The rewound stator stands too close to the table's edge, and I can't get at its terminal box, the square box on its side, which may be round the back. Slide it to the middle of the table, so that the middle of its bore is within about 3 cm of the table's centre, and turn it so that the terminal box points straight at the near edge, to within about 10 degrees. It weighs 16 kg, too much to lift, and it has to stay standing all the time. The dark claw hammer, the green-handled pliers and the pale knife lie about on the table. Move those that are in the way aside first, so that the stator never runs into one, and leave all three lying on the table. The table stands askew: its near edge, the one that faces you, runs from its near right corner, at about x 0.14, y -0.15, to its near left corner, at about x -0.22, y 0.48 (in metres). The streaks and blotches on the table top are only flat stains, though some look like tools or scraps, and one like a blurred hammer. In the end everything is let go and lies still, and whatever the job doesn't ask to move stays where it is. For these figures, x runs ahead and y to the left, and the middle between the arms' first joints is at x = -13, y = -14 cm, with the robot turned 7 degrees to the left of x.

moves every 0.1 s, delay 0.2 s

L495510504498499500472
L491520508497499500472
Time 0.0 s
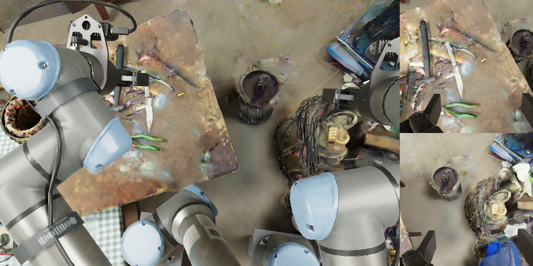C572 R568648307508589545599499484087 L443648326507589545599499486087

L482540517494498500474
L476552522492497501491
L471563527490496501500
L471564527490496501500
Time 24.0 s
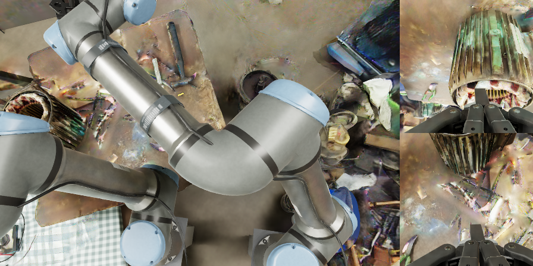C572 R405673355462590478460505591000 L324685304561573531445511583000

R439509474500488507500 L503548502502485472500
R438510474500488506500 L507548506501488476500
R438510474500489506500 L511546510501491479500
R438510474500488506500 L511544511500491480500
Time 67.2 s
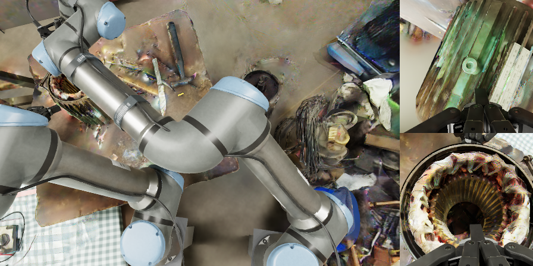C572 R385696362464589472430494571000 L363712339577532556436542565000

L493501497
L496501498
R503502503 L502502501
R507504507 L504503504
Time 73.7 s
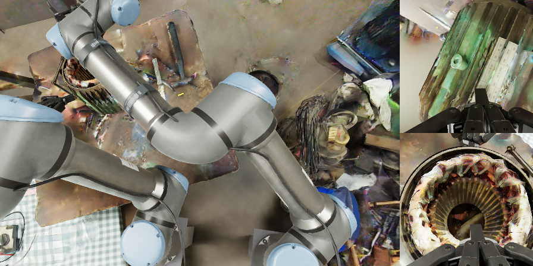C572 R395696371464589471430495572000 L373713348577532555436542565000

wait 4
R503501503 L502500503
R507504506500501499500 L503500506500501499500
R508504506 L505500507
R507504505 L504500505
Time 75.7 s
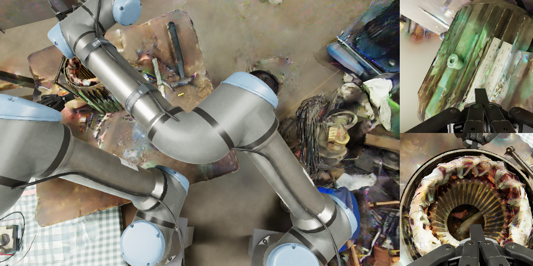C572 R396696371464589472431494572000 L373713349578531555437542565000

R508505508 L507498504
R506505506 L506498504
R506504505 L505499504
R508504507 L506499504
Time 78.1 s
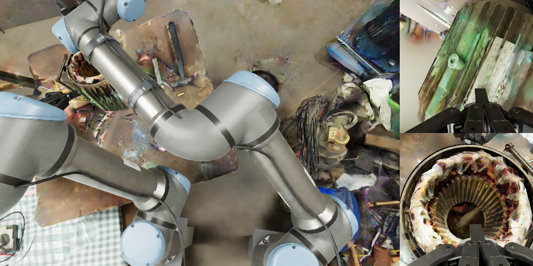C572 R398696374464589472430494572000 L376713351578531555437542565000

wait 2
R504503503 L502499502
R507506506 L505498504
R508506507 L506498505
R506503505 L505498504
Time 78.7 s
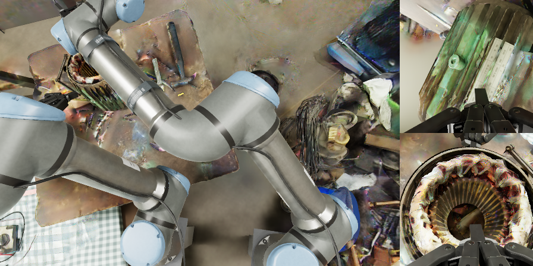C572 R399697374464589472430494572000 L376713351578531555437543565000

R507503506 L504499503
R508504507 L504499503
R509504508 L505499504
R509505509 L505499505
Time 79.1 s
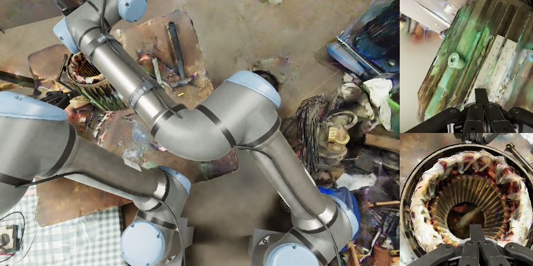C572 R399696375463588471430494571000 L377713352578531555437542565000

R509505508 L505499505
R500500500500500500500 L500500500
R500500500 L500500500
R496501496 L496500496
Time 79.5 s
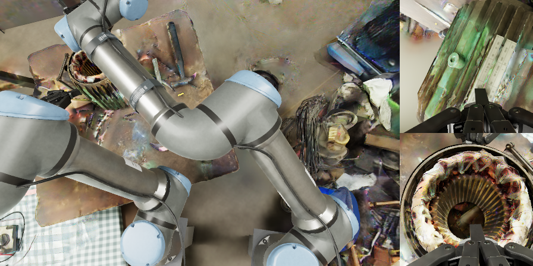C572 R400696375463588472430494571000 L378713353578531555437542565000

R496500498 L497500497
R501503501500501499500 L499500499
R507505506500501498500 L504500503
R508505507 L505500504
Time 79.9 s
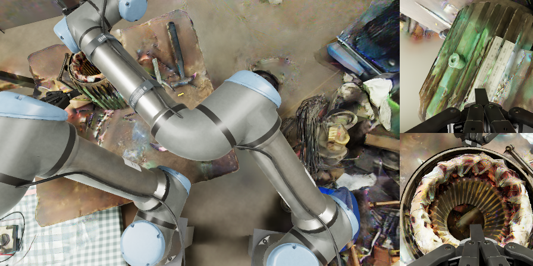C572 R399696375463589472430494571000 L377713352578531555437542565000

R506504506 L505500504
R506504506 L504499504
R507504507 L504499503
R506505505 L502499502
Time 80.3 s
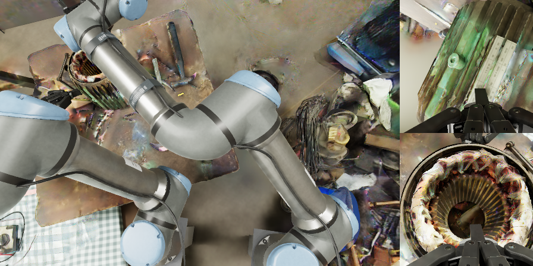C572 R400696376464589472430494571000 L378713353578531555437543565000

R503505502 L500499499
R500505499 L497499496
R497505496 L494499494
R497505497 L495499495
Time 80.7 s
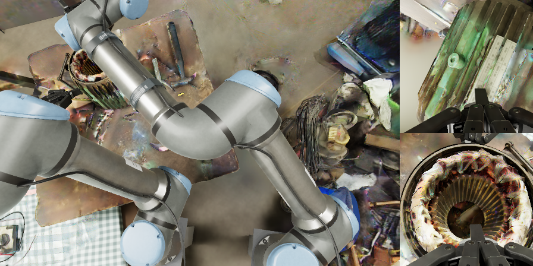C572 R401696376464589472430494572000 L378713353578531555437543565000

R498502498 L497500498
hold
hold
hold
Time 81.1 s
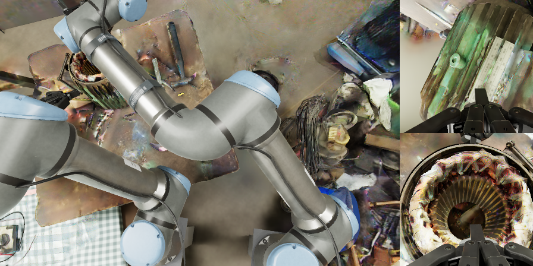C572 R400697375464589472431495572000 L377713352578531555437542565000

hold
R501488501 L500490498498501505500
R501476501 L499479496496502509500
R507457503500501499540 L497463493493503516500
R514450504499502499540 L496455492491504519500
R539455508500507498540 L495448494489504523500
R559469511500511497540 L495448497488504523500
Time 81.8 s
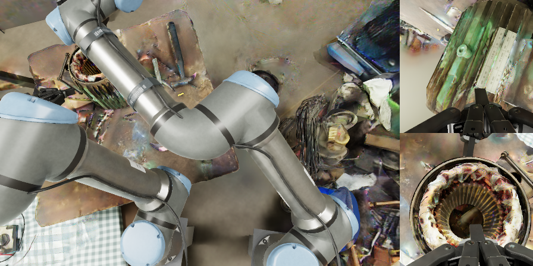C572 R402683376465589472431495572013 L376702350573547549433537564000

R577480512501515496540 L493457517484499525500
R577477513502515497540 L492466534481495527500
R579481508501516497537 L492482553479490526500
R579481506501517496525 L492491558480488524500
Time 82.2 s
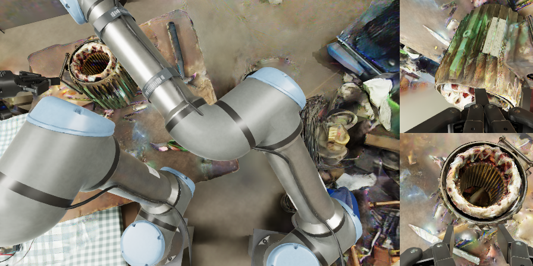C572 R425674380464591479443497582063 L373687354554576537423527558000

R579483499501518496512 L492498562480487522500
R579484495501519496500 L492499562480487522500
R578487487501520496500 L493498560480487521500
R578488482501522496500 L493498560481487521500
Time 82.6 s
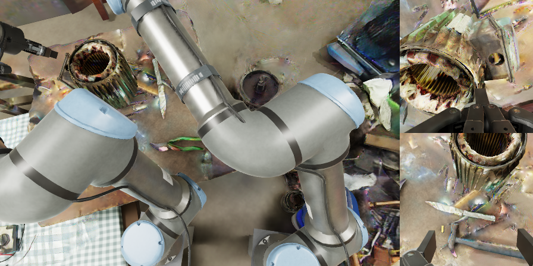C572 R454667380465593488463498593087 L370684376524595520410515540000

R577489476501522496500 L495499546485490516500
R577491473501523496500 L496499534489493512500
R575491472501523496500 L499501515495497505500
R575492471501523496500 L500500507498499502500
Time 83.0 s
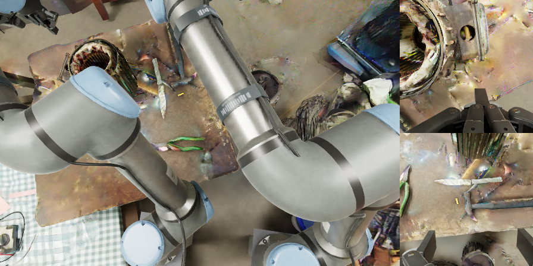C572 R479664374467594497486498599087 L368684392503600503404502527000

R573491472500522496500
R571492473500521496500
R553494480500516497500
R538496486501512498500
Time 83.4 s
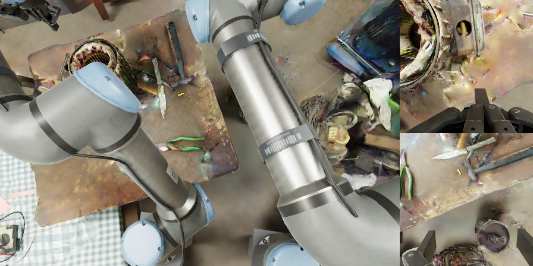C572 R509660362474596507517497598087 L368684395500600500403500525000

R517498494501505499500
R508499497
R500501500
hold
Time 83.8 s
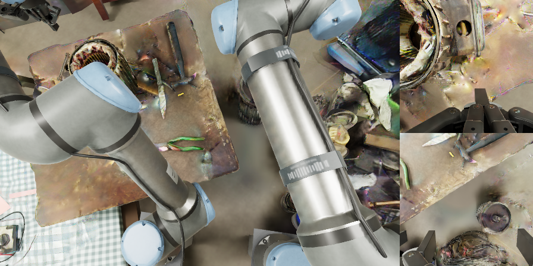C572 R518659359476597511527496596087 L368684395500600500403500525000

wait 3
L500509499500497500500
L500518497500493500500
L500530496500493500500
L499533497500496500500
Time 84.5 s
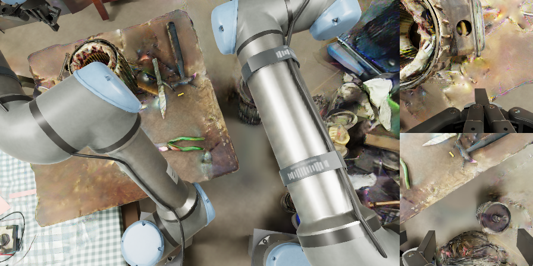C572 R518659359476597511527496596087 L368687395500600500402500522000

L499536498
L498535498
L499537498
L498537498
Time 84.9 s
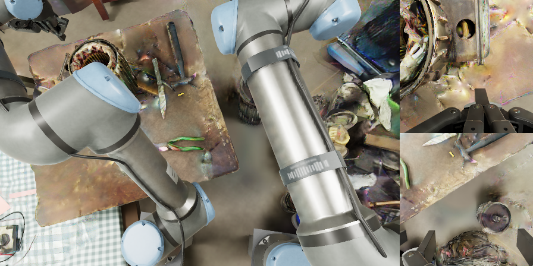C572 R518659359476597511527496596087 L367699394500600500402500519000

L499533498
L499528498
L500516499
L500508499
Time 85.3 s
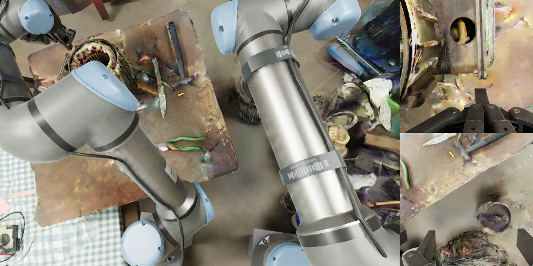C572 R518659359476597511527496596087 L367710393500600500402500519000

L500502500
L500502500
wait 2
L499502499
L498502498500499500500
L497502496
L498501496500497500500
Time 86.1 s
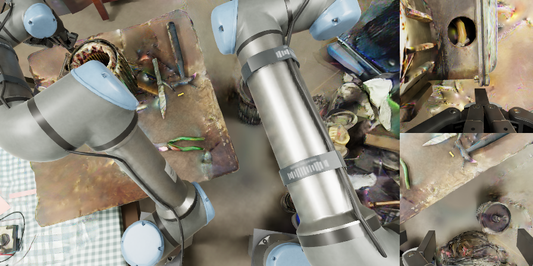C572 R518659359476597511527496596087 L366712393500600500402500518000

L498499496500497500500
L498498497500497500500
L496498495500497500500
L496499494500496500500
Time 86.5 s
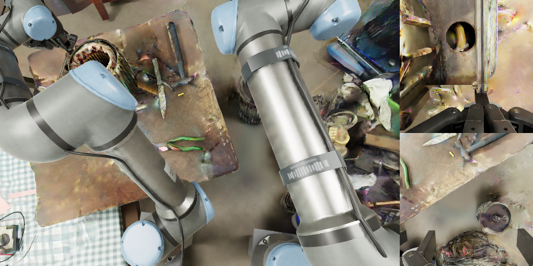C572 R518659359476597511527496596087 L365713392500600500401500515000

L495498492500494500500
L495498491500494501500
L493498488500493501500
L493499487500493501500
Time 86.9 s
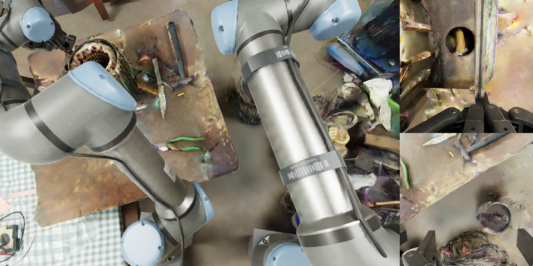C572 R518659359476597511527496596087 L364713390500600500400500510000

L493499487499493500500
L494499487499493500500
L500500500500500500500
L500500500
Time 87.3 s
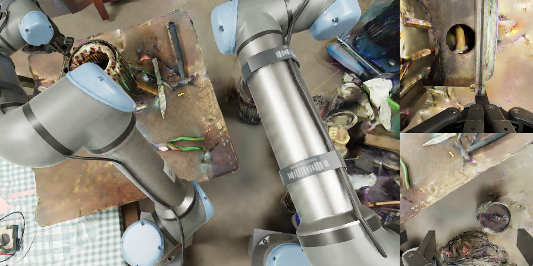C572 R518659359476597511527496596087 L363713388500600500400500505000

L505500512500505500500
L503498507
L502500503
L499498496
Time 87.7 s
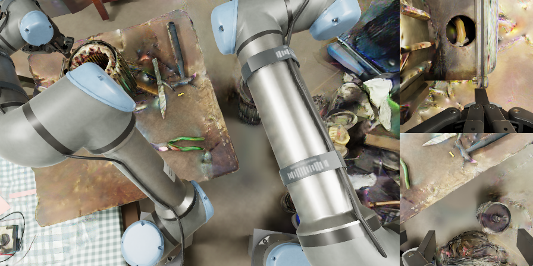C572 R518659359476597511527496596087 L363713389500600500400500505000

L498496492
L497496491499499500500
L497497493500498500500
L496498494500496500500
